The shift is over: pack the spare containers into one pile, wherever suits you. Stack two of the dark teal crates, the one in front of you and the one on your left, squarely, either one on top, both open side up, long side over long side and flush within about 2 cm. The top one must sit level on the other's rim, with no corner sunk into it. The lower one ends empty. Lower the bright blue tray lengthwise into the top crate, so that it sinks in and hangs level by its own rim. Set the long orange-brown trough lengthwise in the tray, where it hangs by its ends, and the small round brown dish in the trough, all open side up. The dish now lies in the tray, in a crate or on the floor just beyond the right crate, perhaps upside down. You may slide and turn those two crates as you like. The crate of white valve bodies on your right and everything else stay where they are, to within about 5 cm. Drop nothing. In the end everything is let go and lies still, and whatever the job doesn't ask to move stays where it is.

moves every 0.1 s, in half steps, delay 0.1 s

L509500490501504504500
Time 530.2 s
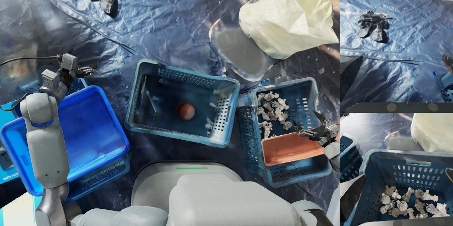C595 R667716252469556577593499538102e654667111 L440719311531558575593499462101e431680164

L516500479503510508500
L538498452504522516500
L552496432506530523500e478450442
L571496410509538529500e479442427
L581498395509544535500
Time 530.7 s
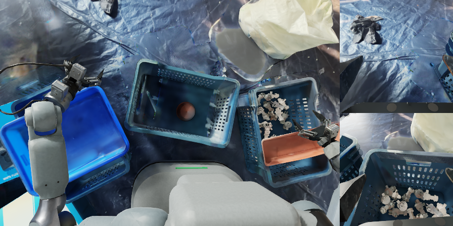C595 R667716252469556577593499538102e654667111 L450718299537559572581517444101e429673155

L589496390507548536500
L591494394509548535500
L595496401506548534500
L601498405504548533500
L609498419502548533500
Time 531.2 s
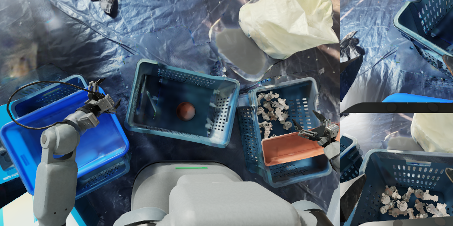C595 R667716252469556577593499538102e654667111 L472718273544569558541542419101e426661144

L617502429495550534500
L628506442491550533500
L634512453487550533500
L640516469481548530500
L636520482480546531500e521198855
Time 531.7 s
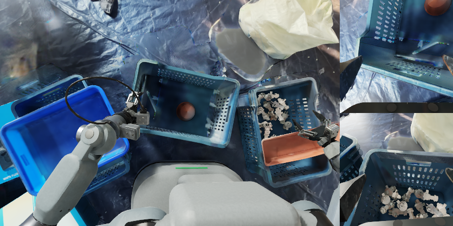C595 R667716252469556577593499538102e654667111 L505719261543584533492540409101e422637171

L626534489475546541500e618232870
L645542495469550543500e695314854
L668548504470552541500e741398810
L674550508473548536500e755462745
L638574504479536525500e712520663
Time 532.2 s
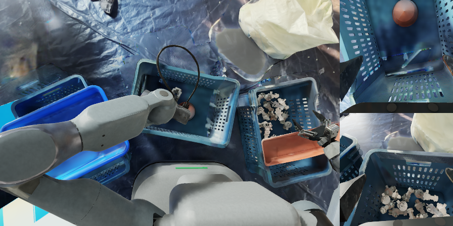C595 R667716252469556577593499538102e654667111 L537728259519598499450508414101e448600235

L596594507487522516500
L551614494491510510500
L533620492
L513626484
L510626481
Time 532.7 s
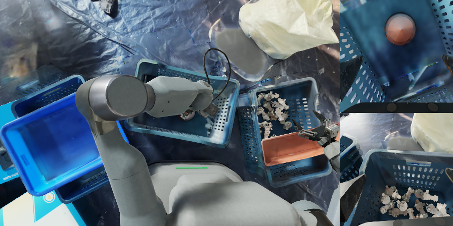C595 R667716252469556577593499538102e654667111 L552755258512599492441500420101e480615258

L509612484
L510598486
L508568493
L502542495e504544500
L503518501e497524499
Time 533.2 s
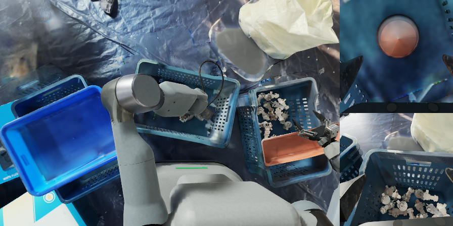C595 R667716252469556577593499538102e654667111 L554776256511599491440500420101e487632261

L502506499
hold
hold
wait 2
L500514500
L500528500
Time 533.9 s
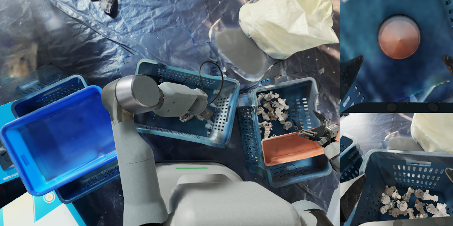C595 R667716252469556577593499538102e654667111 L554778256511599491441499419101e487636261

L504550499
L506568498
L503550497
L502542499
L507544502
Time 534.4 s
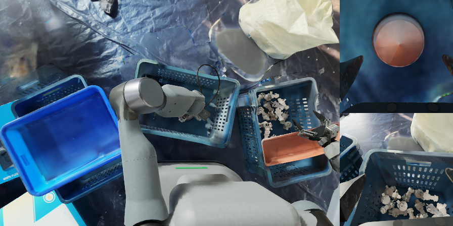C595 R667716252469556577593499538102e654667111 L555790255511599491441499419101e490644260

L504544499
L504536499
L504528500
L504524499
L504520499
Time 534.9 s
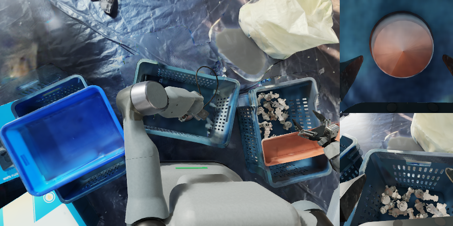C595 R667716252469556577593499538102e654667111 L556798255511599491441499419101e493651259

L502516499
L504514499
L504516499
L503516497
L501512497
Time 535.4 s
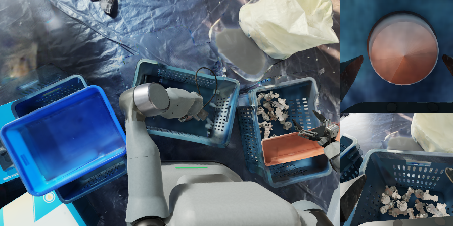C595 R667716252469556577593499538102e654667111 L556802255511599491441499419101e495654258

L502506499500500500460
L504502500500500500460
L504500500500502500460
L502502499500502500460
L502500499500500500460
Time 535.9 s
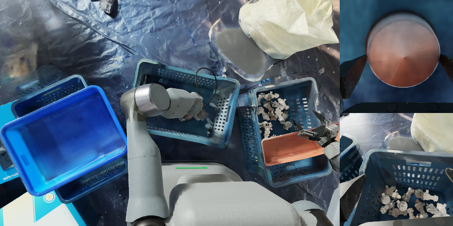C595 R667716252469556577593499538102e654667111 L556803255511599491441499419093e495654258

hold
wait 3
R497500499500500500460 L498482501
R493500498500498500460 L494464502
R486500497500496500460 L488422509
R479500495502494499478 L485388512
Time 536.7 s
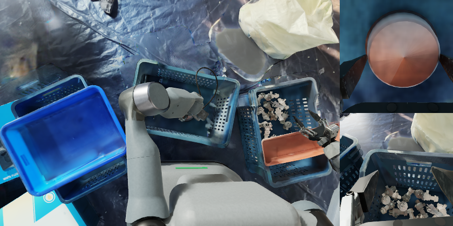C595 R666716252469556576592499539060e654667111 L555796255510599491441498419093e492647259

R467502493503492501491 L488366513
R462502490501490502500 L486362509
R455502489501486502500 L484360508
R449502489503486501500 L484360508
R440502488503484501500 L485360510
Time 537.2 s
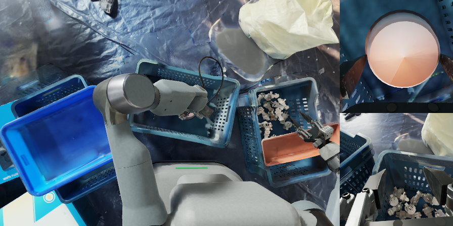C595 R657716250461554574588498547051e653666110 L550762258510599490442498419093e480622259

R432502485503482503500 L485360512
R425502483505478502500 L481362513504502499490
R418502481504478500500 L477362513
R409502480503476503500 L446378509509510501490
R402500477505474502500 L419392513517518505490
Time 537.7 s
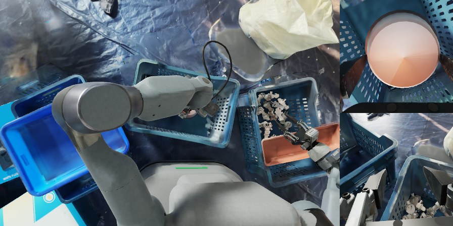C595 R637716246447551568577497563051e653665109 L543728261510599494439501421093e467597247

R397502476505472502500 L384430503523524511490
R388500475505468502500 L367458503528530511490
R381500474505468502500 L356474491526532512490
R375496474505468502500 L357474493528532511490
R371496473505466502500 L359476488528530511490
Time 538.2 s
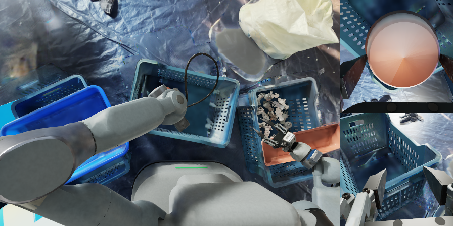C595 R610717239430547553558495581051e656665111 L509716264502598518418512443093e447582222

R371496473507466502500 L361478488525528510490
R373496473507468502500 L362480479520524508490
R373494473505468502500 L359482476517520506490
R373494473505468502500 L361486464510518505490e475486334
R373494473505468502500 L360488456506514504490e511462364
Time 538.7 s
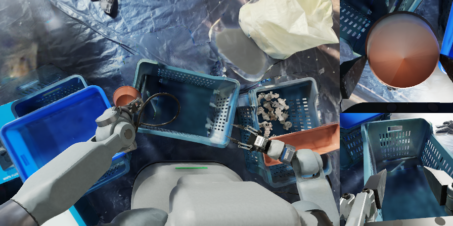C595 R578717232417545533532490594051e662670122 L473712260502594535406513470093e433577187

R372494471504470500500 L360490450500506504490
R373494473504470500500 L358492440493502505490
R370492471504470500500 L365496430485500501490
R373492473504470499500 L366500422481498501490
R372490471504470500500 L373502415475494503490
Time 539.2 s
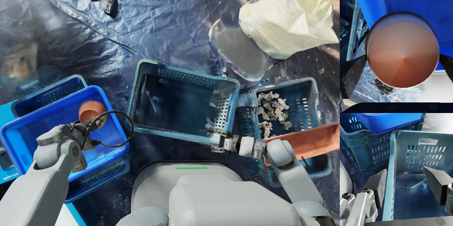C595 R547718225412547512507488599051e663685142 L441711243504596527404510476093e440567170

R372490471504472500500 L379504408470490500490
R373494473501474497500 L384506406470490498490
R373494473501472497500 L382506405468490501490e508490563
R374494472503472497500 L387514408468490501490e502498585
R376498471502474495500 L388522405467492502490
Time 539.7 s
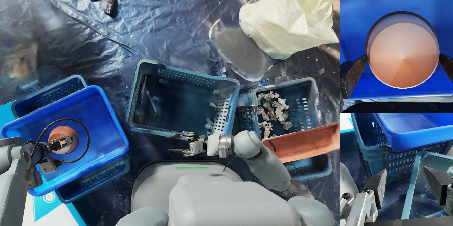C595 R515717218413549492483486598051e645705167 L413713219504600499406504466092e441566177

R376498471502476495500 L419554430477494500490
R378502471502476495500e387532591 L449582459487496500490e458558571
R383504471500476494500 L480596480494498500490e461560572
R386504474500476494500 L491596488
R408506481502482493500 L499586498
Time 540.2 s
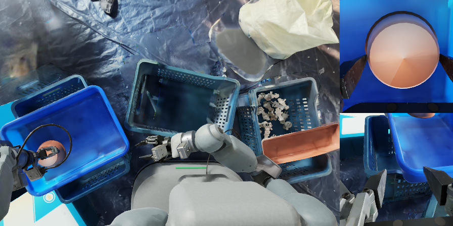C595 R484716211419553475462486592051e620713190 L401732208504599487407499463092e433577192

R426506485502486493500 L501574504
R451506488500490496500e464488552 L500552506e482540526
R470504494501494497500e484488544 L501538504e491528529
R489508500 L497518499
R496502500 L500508500
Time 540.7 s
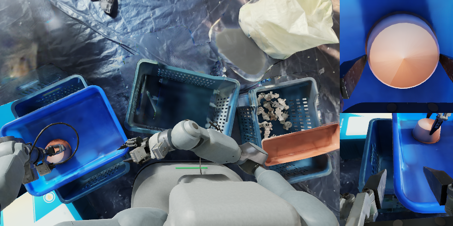C595 R473717209423556470455486588051e608712201 L401744208504599487407499463092e427586195

L499502503
L499502503
L499502503
L501502504
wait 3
L501502502499500498514
L501502502499500498509
L501502502500500500508
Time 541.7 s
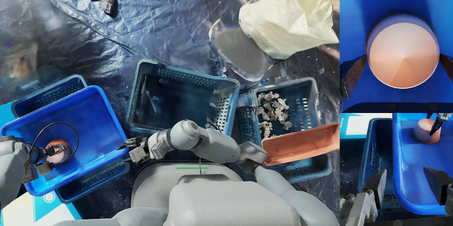C595 R472717209423556469455486588051e608712202 L401744208505599487407499463098e427587196

hold
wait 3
R499502498
R497504499
R497506497 L498470501503500501500
R496508495 L494440502504498500500
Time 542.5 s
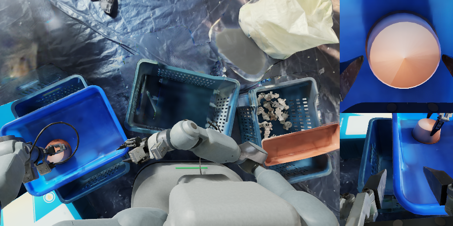C595 R472717209423556470455486588051e608712202 L401742208505599487407499463100e429585196

R495508493e508496510 L492440503e538450516
R493510494e509496512 L482446504512498504500e534454505
R497516497 L470444505520498508500
R496516495 L465438502520494508500
R499512496 L479460501512496504500
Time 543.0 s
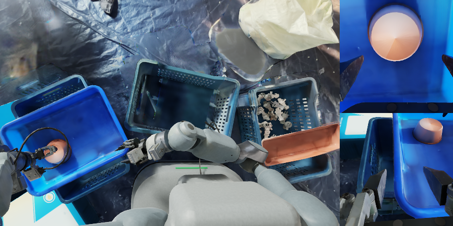C595 R470720207423556470455486588051e608711203 L395726210501600499408500461100e436574195

R495514493 L466474506515496505460
R491516493 L447476513521496505460
R490520489e504498505 L430472513524496508460
R495512493e509496512 L453484507515496507479
R499516496 L455496504513496506492
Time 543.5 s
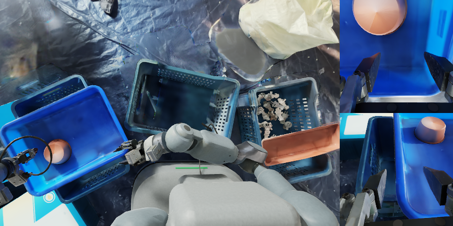C595 R468723205423556469455487588051e608712203 L384720213496599514409502459052e436572189

R494518496 L439500514519496506500
R493520492 L423500511522496507500
R495512493 L447500507515496505500
R494512496 L447502507512496504500
R492516496e505496509 L437504515519496506500
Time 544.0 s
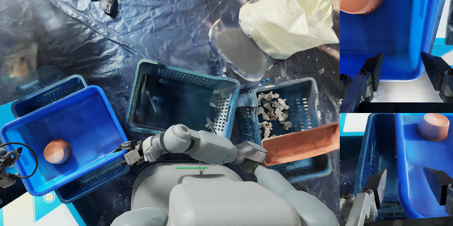C595 R467726205423556470455486588051e608711203 L371721216491595529410505457051e431578184

R493520494e506496511 L422504514522496507500
R497524497 L440520516515498505500
R495522498 L456530520508498505500
R495516498 L475528520505498502500
R496512495 L485524516
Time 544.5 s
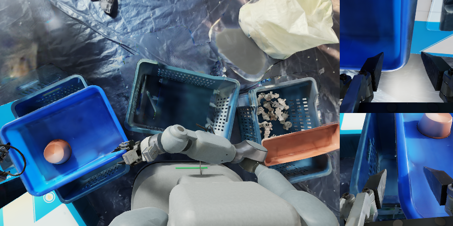C595 R465730204423556470455487588051e608711204 L359726220487591539411507455051e425587181

R497508497 L490524514
R497508497e507496512 L496522512
R497506497e508494516 L495518508
R502508499 L494516507
R503506501 L497510503
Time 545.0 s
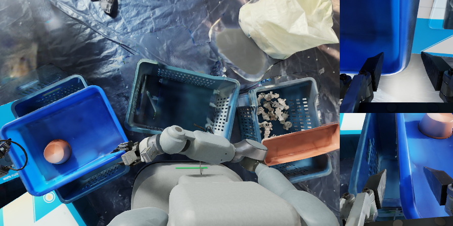C595 R464732203423556469455486588051e608711205 L357730223487591540411507455051e422591180

R503506501 L499508503
R501506502 L497512503
R500504500 L497514503
R500504500e508494516 L497514503
Re509492518 L496510501
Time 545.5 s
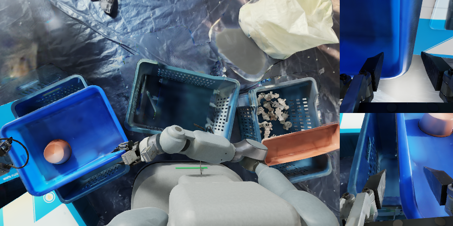C595 R464732203423555469455487588051e608710206 L357733224487591540411507455051e421593180

R503506501500500500460 L498506501500500500460
R502502499500500500460 L499502498500500500460
R502502499500500500460 L499502498500500500460
R500500500500500500479 L500502500500500500479
R500500500500500500483 L502502499500500500484
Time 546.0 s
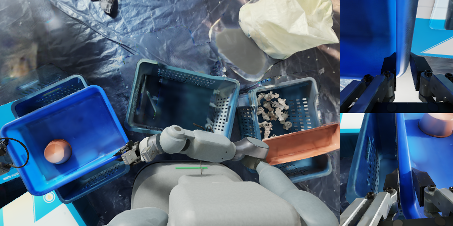C595 R464733203423556470455486588017e609710208 L356733224487591540411506455017e421594180

R499500498500500500483 L502502499500500500483
R499500498500500500483 L502502499500500500483
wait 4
R502490499 L503492501
R504482500 L505482502
R508460504 L508462505
R509442507 L510444509
R508438510 L509442514
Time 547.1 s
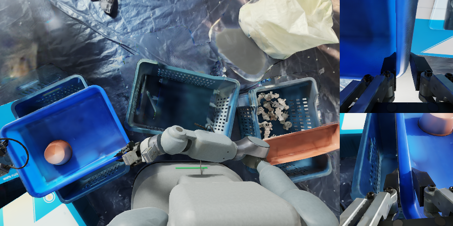C595 R466727203423557470455487589017e610709209 L358728224487591539411506455017e423590181

R507444508e504486528 L509448512
R504464505e504490522 L505468509
R500484504 L500484506
R498492501 L499494503
R498492501 L498494505
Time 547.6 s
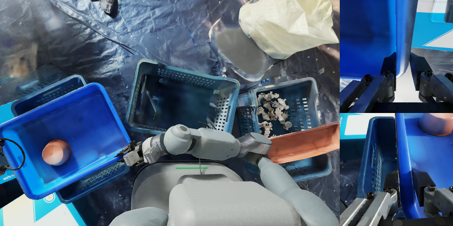C595 R467721204423557470455487589017e610707213 L360722225487591539411506455017e426584181

R496492501 L498494505
R496492501 L498494505
R496492501 L498494505
R498492501 L497496503
R497494499 L499498503
R497496499
R497496499
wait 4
R507500502 L507500506
R512500504500502500490 L513500512500502500490
